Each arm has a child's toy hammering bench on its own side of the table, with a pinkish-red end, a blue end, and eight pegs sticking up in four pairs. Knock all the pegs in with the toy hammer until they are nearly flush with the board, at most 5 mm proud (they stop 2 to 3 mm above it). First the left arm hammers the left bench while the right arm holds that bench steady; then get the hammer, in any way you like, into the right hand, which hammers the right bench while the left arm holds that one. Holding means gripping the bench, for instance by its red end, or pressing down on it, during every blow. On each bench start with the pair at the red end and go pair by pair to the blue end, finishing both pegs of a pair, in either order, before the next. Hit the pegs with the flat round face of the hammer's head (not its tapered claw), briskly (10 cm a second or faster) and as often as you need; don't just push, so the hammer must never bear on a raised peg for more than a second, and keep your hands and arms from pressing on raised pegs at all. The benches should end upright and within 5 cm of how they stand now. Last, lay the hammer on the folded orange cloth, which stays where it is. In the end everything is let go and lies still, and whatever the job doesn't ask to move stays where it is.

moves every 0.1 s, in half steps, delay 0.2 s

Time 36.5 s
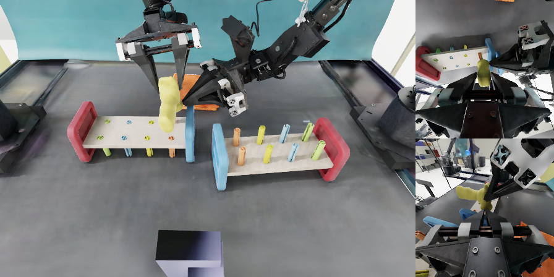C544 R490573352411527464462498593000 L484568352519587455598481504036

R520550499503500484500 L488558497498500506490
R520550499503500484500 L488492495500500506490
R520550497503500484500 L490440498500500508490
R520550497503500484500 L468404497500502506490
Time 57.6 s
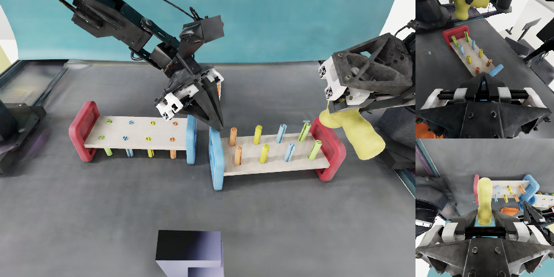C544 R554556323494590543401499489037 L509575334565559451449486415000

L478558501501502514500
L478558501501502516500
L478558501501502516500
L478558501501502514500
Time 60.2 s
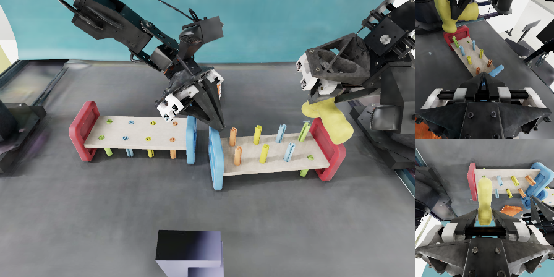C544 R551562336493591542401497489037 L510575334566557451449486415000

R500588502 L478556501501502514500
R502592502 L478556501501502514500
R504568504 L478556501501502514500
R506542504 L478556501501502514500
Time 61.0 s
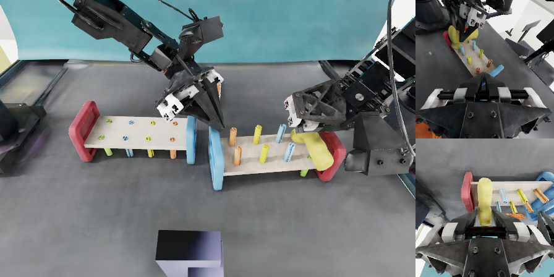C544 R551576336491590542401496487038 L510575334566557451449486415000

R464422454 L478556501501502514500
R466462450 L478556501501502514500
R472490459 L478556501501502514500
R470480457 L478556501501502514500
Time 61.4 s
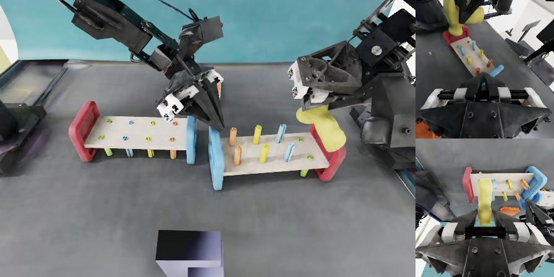C544 R547561331493590542401497489037 L510575334566557451449486415000

R464466450 L478556501501502514500
R474470463 L478556501501502514500
R487484479 L478556501501502514500
R492494492 L478556501501502514500
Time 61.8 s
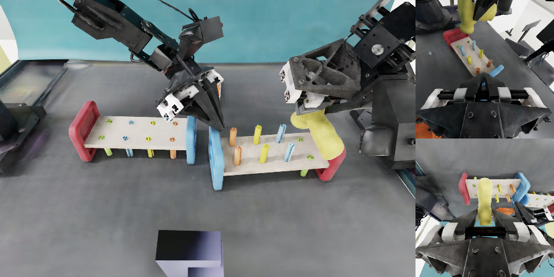C544 R542558324493590542401498488037 L510575334566557451449486415000

R494498494 L478556501501502514500
R496498494 L478556501501502514500
R498498496 L478556501501502514500
L478556501501502514500
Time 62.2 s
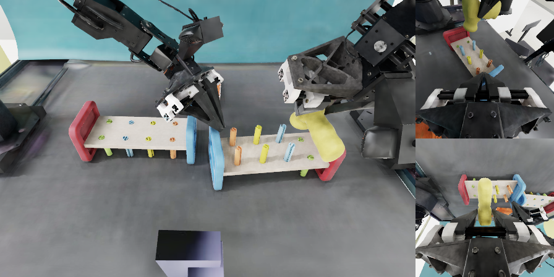C544 R541557323493590542401498488037 L510575334566557451449486415000

L478556501501502514500
L478556501501502514500
L478556501501502514500
R498526500498498502490 L478556501501502514500
R498554502496498504490 L478556501501502514500
R502578504 L478556501501502514500
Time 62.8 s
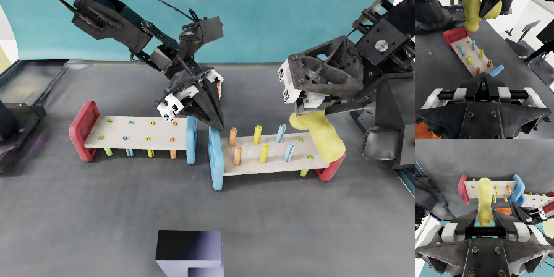C544 R541557322493590542401497488037 L510575334566557451449486415000

R504588506 L478556501501502514500
R504590506 L478556501501502514500
R506590506 L478556501501502514500
R508594508 L478556501501502514500
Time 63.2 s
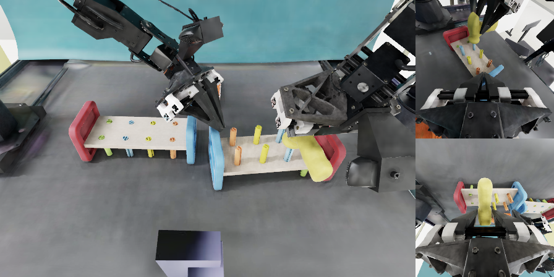C544 R540568321490591540401495487037 L510575334566557451449486415000

R508570508 L478556501501502514500
R508544508 L478556501501502514500
R508488508 L478558501503502514500
R508438508 L478558501503502514500
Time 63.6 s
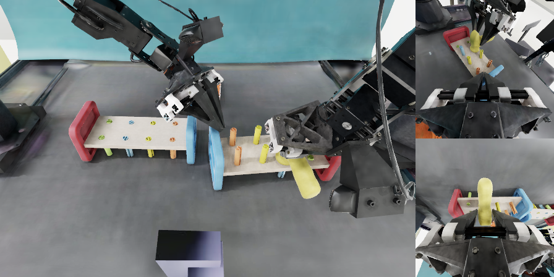C544 R540578321488591540401494486038 L510575334566557451449486415000

R507404532502504494490 L478556501501502514500
R498380552 L478556499501502514500
R493412574498506502490 L478558501503502514500
R492448582498506504490 L478558501503502514500
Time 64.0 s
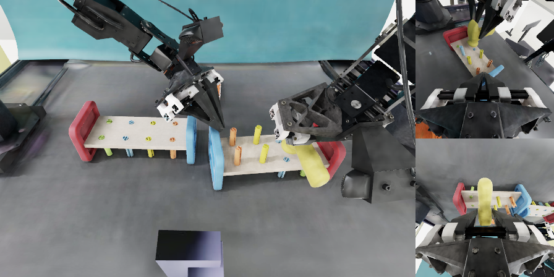C544 R541569323491591542401498485037 L510575334566557452449486415000

R495508558 L478556499501502514500
R501552530 L478556501501502514500
R504578510 L476556499501502514500
R506588508 L476556499501502514500
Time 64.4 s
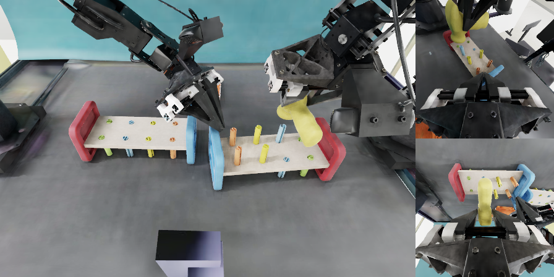C544 R539562334491591541401496487037 L510575334566558452450486415000

R508590508 L476556499501502514500
R508594508 L476556499501502514500
R508570508 L476556499501502514500
R508544508 L476556499501502514500
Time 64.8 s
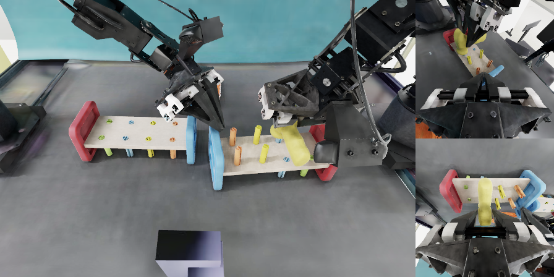C544 R539575334490591540401495487037 L510575334566557452450486415000

R510488508 L476558499503504514500
R512438507500502494490 L476558499503504514500
R500404490500504494490 L476556499501502514500
R477382471 L476556499501502514500
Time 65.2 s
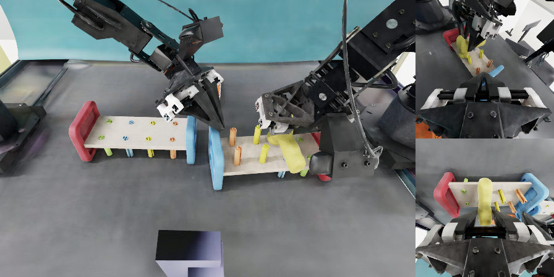C544 R538577334489591541401495485038 L510575334566557452450486415000

R468422461 L476556499501502514500
R470462457 L476558499503504514500
R476494465 L476558499503504514500
R472482463 L476556499501502514500
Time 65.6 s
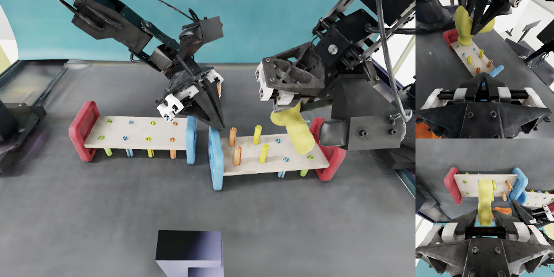C544 R535561329491591541401496487038 L510575334566557452450486415000

R466466456 L476556499501502514500
R477472469 L476558499503504514500
R491486486 L476558499503504514500
R498496498 L476556499501502514500
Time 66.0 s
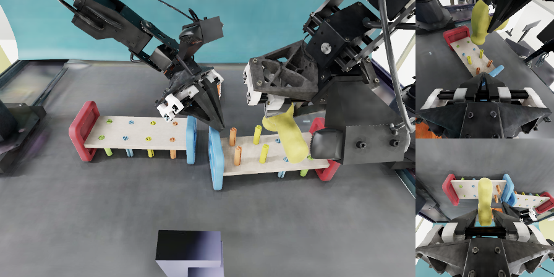C544 R530558322491591541401496487038 L510575334566557452450486415000

L478556501501502514500
L476558499503504514500
L476556499501502514500
L476556499501502514500
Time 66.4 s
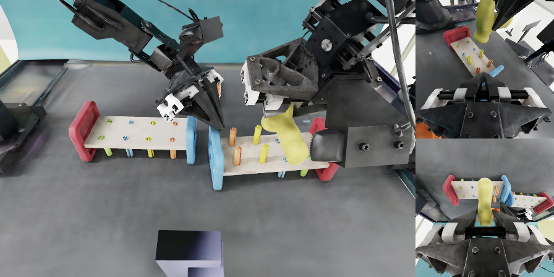C544 R529557321491591541401496487038 L510575334566557452450486415000

L476558499503504514500
R498524502496498502490 L476558499503504514500
R498552500494498504490 L476556499501502514500
R502576502 L476556499501502514500
R504588506 L476558499503504514500
R506592506 L476558499503504514500
R506592508 L476556499501502514500
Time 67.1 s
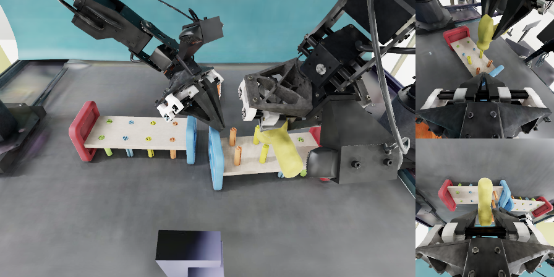C544 R528565320488592538401494485037 L510575334566557452450486415000

R506596508 L476556499501502514500
R506574508 L476558499503504514500
R506548508 L476558499503504514500
R508488510 L476556499501502514500
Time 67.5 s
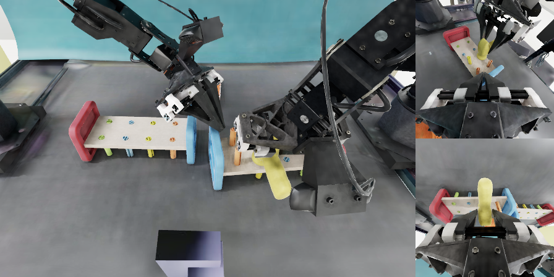C544 R528577320487592538401493485038 L510575334566557452450486415000

R510438510 L476556499501502514500
R509404532 L476558499503504514500
R498378550 L476558499503504514500
R493412572 L476556499501502514500
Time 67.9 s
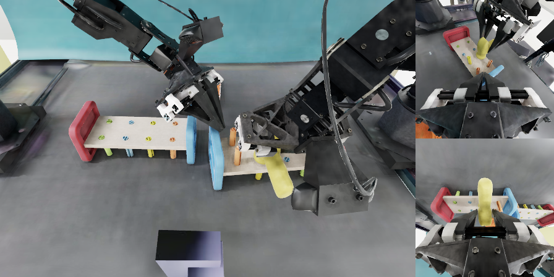C544 R529574321490591539401495485038 L510575334566557452450486415000

R490446582 L476556499501502514500
R493508556 L476558499503504514500
R501550530 L476558499503504514500
R506578510 L476556499501502514500
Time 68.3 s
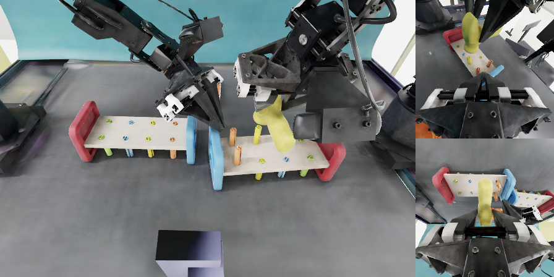C544 R527561331490592538401495486038 L510575334566557452450486415000

R506590504 L476556499501502514500
R506594506 L476558499503504514500
R508596504 L476558499503504514500
R510574504 L476556499501502514500
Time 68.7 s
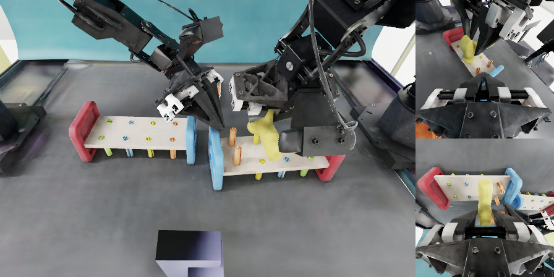C544 R526571333488592538401493486038 L510575334566557452450486415000

R510548504 L476556499501502514500
R510488504 L476558499503504514500
R512438505 L476558499503504514500
R501404486500500502490 L476556499501502514500
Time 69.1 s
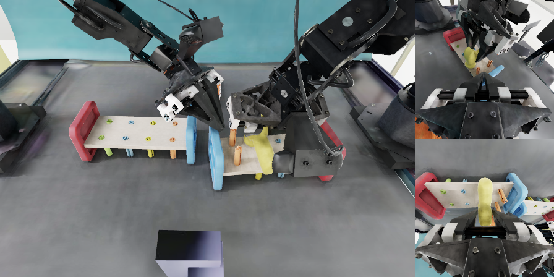C544 R526578333486591539401492485038 L510575334566557452450486415000

R479380467497498516490 L476556499501502514500
R472420453497494520490 L476558499503504514500
R474462453497492518490 L476558499503504514500
R481488467499496514490 L476556499501502514500
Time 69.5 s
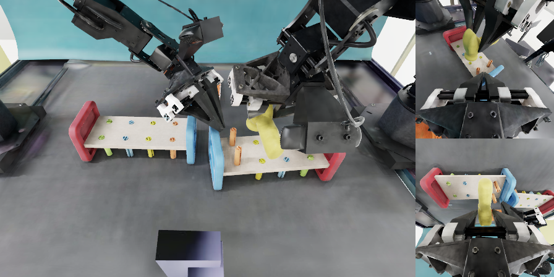C544 R525564330485591538402490485038 L510575334566557452450486415000

R476478465499496516490 L476556499501502514500
R470466457499494518490 L476558499503504514500
R478474465497496514490 L476558499503504514500
R489488481500498506490 L476556499501502514500
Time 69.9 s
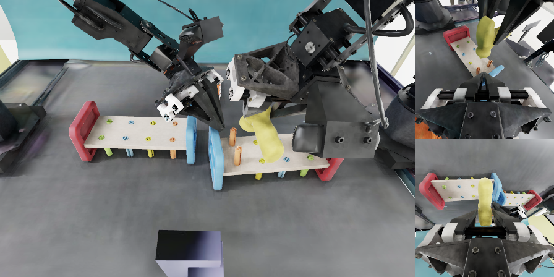C544 R521559323475590537404481481038 L510575334566557452450486415000

R494498496 L476556499501502514500
L476558499503504514500
L476558499503504514500
L476556499501502514500
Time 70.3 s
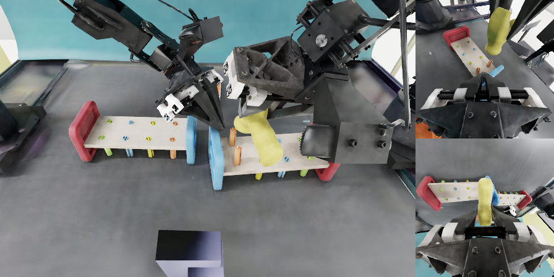C544 R519557320471589536405478480038 L510575334566557452450486415000

L476556499501502514500
L476558499503504514500
R498526500500500504490 L476558499503504514500
R498552498498500508490 L476556499501502514500
R502578498 L476556499501502514500
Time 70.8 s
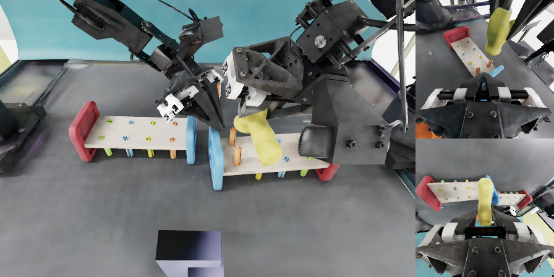C544 R518557320471588536405477480038 L510575334566557452450486415000

R506588498 L476558499503504514500
R508592500 L476558499503504514500
R508594502 L476556499501502514500
R508596500 L476556499501502514500
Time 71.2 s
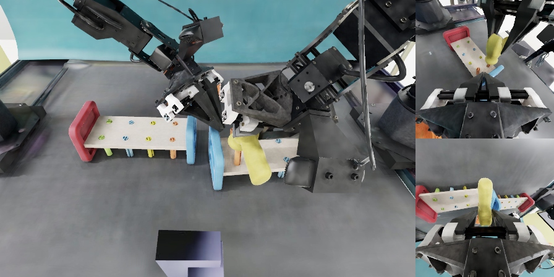C544 R517568320467588535406473481038 L510575334566557452450486415000

R508572502 L476558499503504514500
R510548502 L476558499503504514500
R512488503502498494490 L478556501501502514500
R514440505502500492490 L478556501501502514500
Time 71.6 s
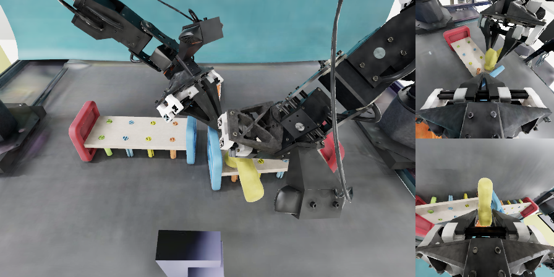C544 R517577319465587536407471480038 L510576334566558452449486415000

R513406527500500494490 L478556499501502514500
R500378546 L478556499501502514500
R497410568 L478556501501502514500
R494448580 L478556501501502514500
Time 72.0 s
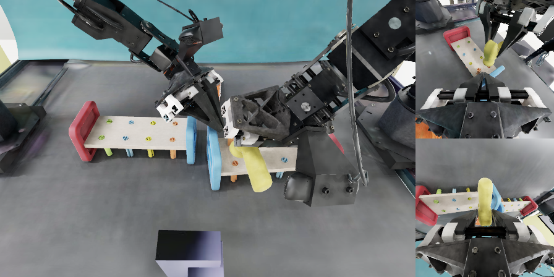C544 R518569321468588536406475478038 L510576334566558452449486415000

R497508556 L478556499501502514500
R505552528 L478556499501502514500
R508576508 L478556501501502514500
R508590504 L478556501501502514500
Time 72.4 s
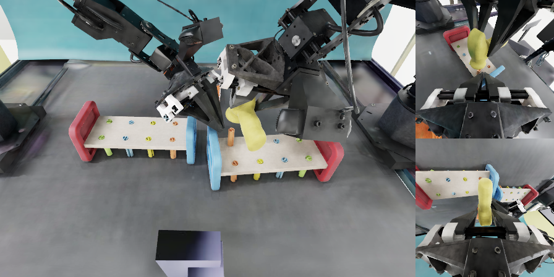C544 R517562331467587536406473480038 L510576334566558452449486415000

R506592504 L478554499501502514500
R508596502 L478556499501502514500
R510574502 L478556499501502514500
R510548502 L478556501501502514500
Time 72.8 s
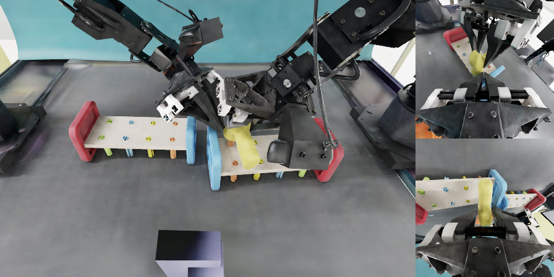C544 R516575332466587536406472480038 L510576334566558452449486415000

R512488505500500494490 L478554501501502514500
R514440503500502492490 L478554501501502514500
R538406506500502492490 L478554501501502514500
R550380506 L478554501501502514500
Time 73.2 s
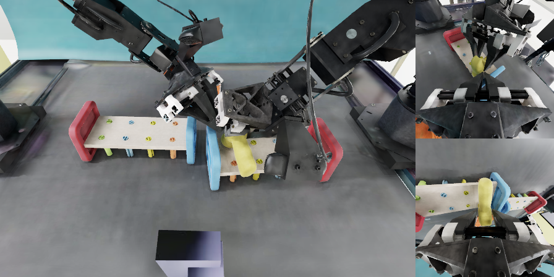C544 R516577332466587536406472479038 L509576334566558452449486415000

R542410504 L478554501501502514500
R526446499 L478554499501502514500
R534460500 L478554501501502514500
R552454502 L478554501501502514500
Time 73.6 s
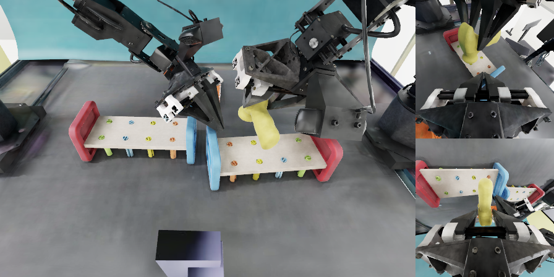C544 R523561333469588537405475480038 L509576334566558452449486415000

R542466502 L478554501501502514500
R526488501 L478554499501502514500
R514502501 L478554501501502514500
R510504500 L478554501501502514500
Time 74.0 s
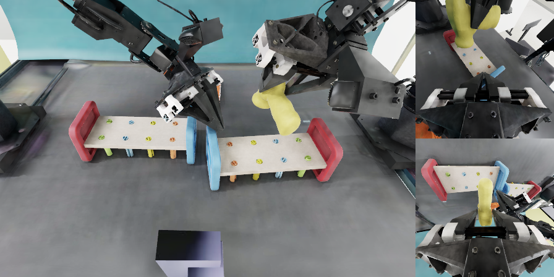C544 R528554333468587536406473481038 L509576334566558452449486415000

R510504500 L478554501501502514500
R508504500 L478554499501502514500
R506502500 L478554499501502514500
R504502500 L478554501501502514500
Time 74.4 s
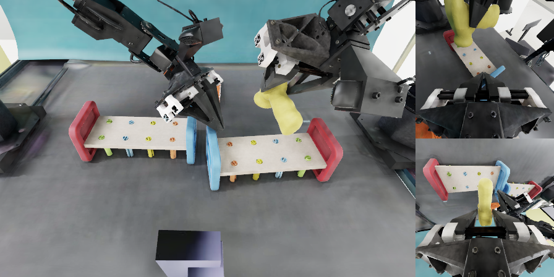C544 R529555333468588536406474480038 L509576334566558452449486415000

L478554501501502514500
L478554501501502514500
L478554501501502514500
L478554501501502514500
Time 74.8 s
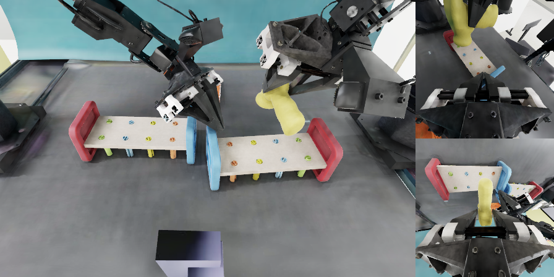C544 R529555334469588536405474480038 L509576334566558452449486415000

R494504508502498494490 L484530501502502510540
R487504517506494490490 L490504500502502506540
R481506523509492486490 L496482498500502502540
R475506529509492484490 L502460496500500498531
R466510539513488479490 L494440504500496500517
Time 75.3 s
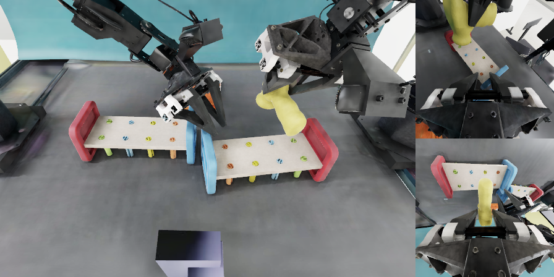C544 R529555334471588537405479475038 L509576334564559452450486415036

R460512548517484473490 L483434513500494502507
R455514558519482469490 L471438523504490506500
R453514562519482469490 L459446530506488508500
R455514564519482471490 L450452538506484510500
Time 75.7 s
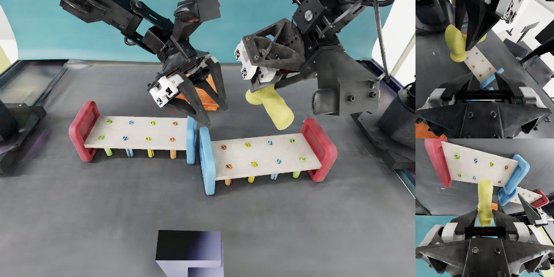C544 R525558340479588542407496463038 L507567334565560453452485414059

R457516566519480471490 L446456542506482508500
R455518568519480473490 L444460540506480506500
R457520570519480473490 L444462538508480504500
R457520574517482477490 L448466534506480502500
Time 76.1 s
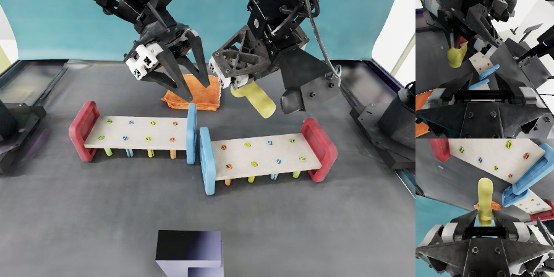C544 R518561350490586550415518451038 L498557338566564460460484410059

R457520576517482479490 L451468530506480500500
R457522576515484483490 L455472526506480498500
R456522578515484485490 L459474522506482494500
R458522578515484487490 L463476518504482492500
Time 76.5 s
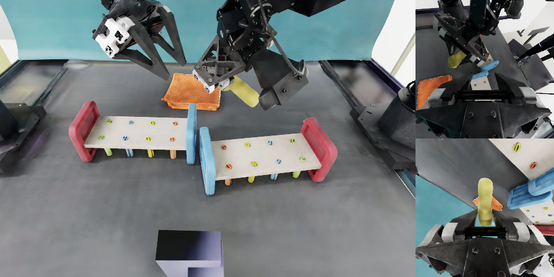C544 R512565362496582557426536443038 L488549342569565469470487405059

R458522578513486487490 L463478516502484492500
R458522578513486487490 L463476514502482490500
R460522578513486489490 L463478510502482490500
R460522580513484489490 L466478508504484490500
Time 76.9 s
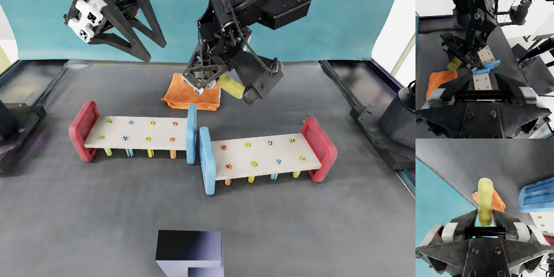C544 R505570374497578563437547439038 L481543345576561478480491403059

R460522578513484489490 L464480508504486490500
R460524578513484487490 L463480510505486488500
R461528576513484487490 L463480510505486488500
R463528576513484487490 L463480510503486488500
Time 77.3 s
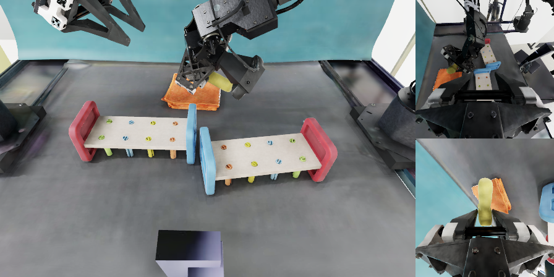C544 R499575385497574567448556436038 L473537346583555487488494401059

R467526573513484487490 L465484510503488488500
R476514555510490492490 L480492509502490492500
R480512547508492494490 L486496509502492494500
R478508543508492494490 L488498507502494496500
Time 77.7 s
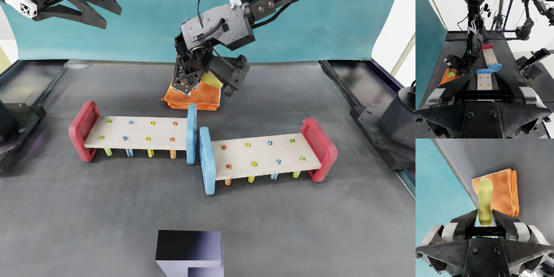C544 R493582396496571571459564434038 L466531347588546494496496400059

R480508541508492494490 L488500509502494496500
R484504539508492496490 L492502508500494498500
R486500533506494496490 L496504508500494500500
R489502526 L502508506
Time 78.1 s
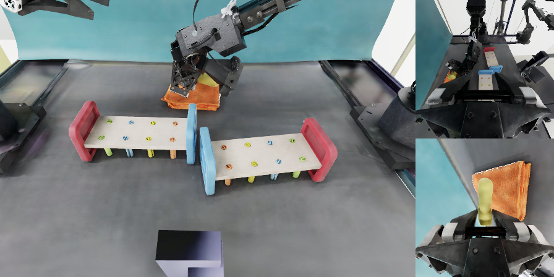C544 R491585401495568573466567435038 L462528348591542497499497400059

R493504520 L508512504
R495504516 L510514504
R497506514 L510516502
R497504514 L510514504
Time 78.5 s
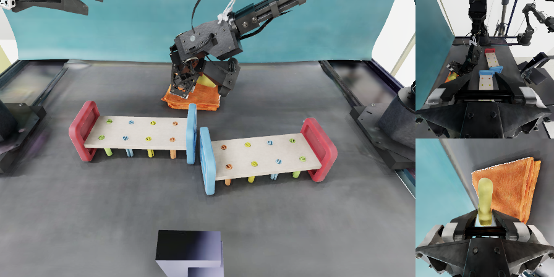C544 R490588403495568573469569434038 L460527348592540499500497400059

R499500514 L510514504
R499498514 L510510502
R499496512 L506506502
R499496512
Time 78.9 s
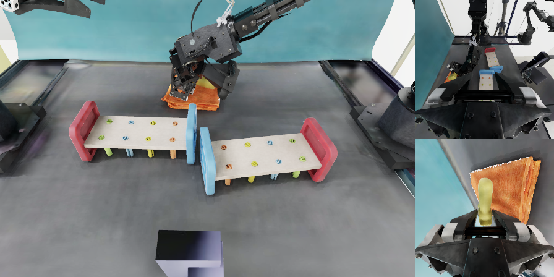C544 R489589403494567574468569435038 L461528348591541499500497400059

R499496512
R499496512
R499496512
R499494512
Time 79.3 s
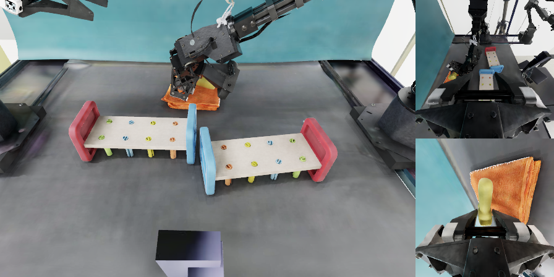C544 R489589403494567574469569435038 L462529349591542499501497400059

R502496510
R502500506
hold
hold
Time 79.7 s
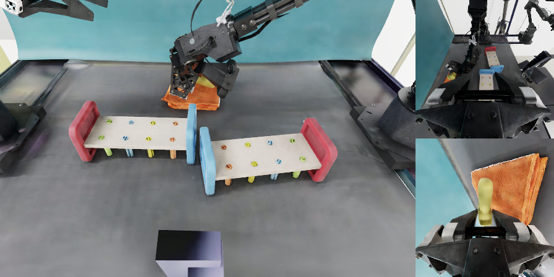C544 R489589405494567574468569435038 L462529349591542499501497400059

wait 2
R500500498500500500524
R500498498500500500524
R500500498500500500521
hold
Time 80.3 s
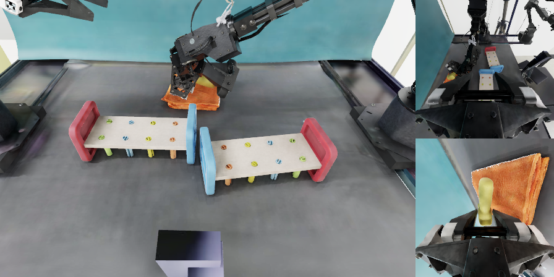C544 R489589405495567574468569435048 L462529349591542499501497400059

hold
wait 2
R501486484
R501472468
R502458454
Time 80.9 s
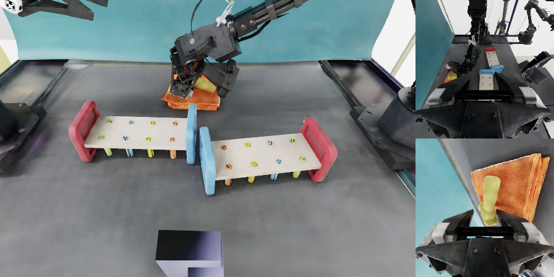C544 R489589405495567574468569436060 L462529349591542499501497400059

R501446444
R500418450
R500394462
R499372478
